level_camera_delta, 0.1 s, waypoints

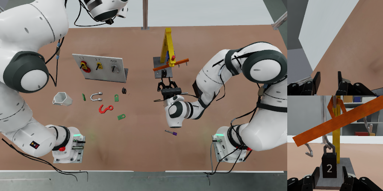R 148 837 444, -8 13 99, 100 0 8, 49. L -269 588 755, -50 70 50, 49 71 -50, 38. Camera 935, -1 93 36, 100 1 0

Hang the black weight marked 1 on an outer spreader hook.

R496500503499500502501 L500500500500501500499
